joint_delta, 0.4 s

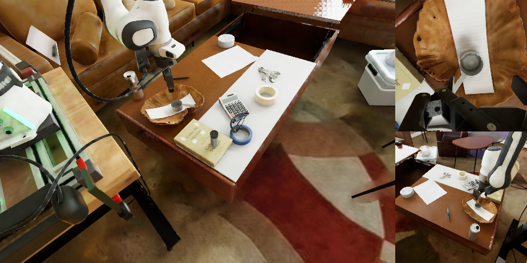R joints 6 54 1 -126 8 179 21, 469 48 145, -2 2 -100, 41 91 1, 82. Camera 149 -591 699, 35 51 -79, 76 -65 -9

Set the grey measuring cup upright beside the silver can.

R512552487545503515510501
